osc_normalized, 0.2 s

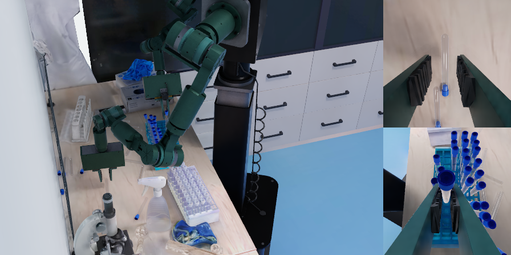R 247 59 148, -27 56 -78, 90 44 1, 11. L 400 368 55, 7 -15 -99, -92 -40 -1, 29. Base. Head 12 65. Camera -227 1655 1352, 18 -77 -61, -97 -23 0

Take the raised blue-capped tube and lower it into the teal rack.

[0.007, -0.002, -0.073, 0.001, -0.017, 0.015, 1.00, 0.003, -0.006, -0.066, -0.002, 0.001, 0.007, 0.35, 0.000, 0.000, 0.000, 0.000, 0.000]
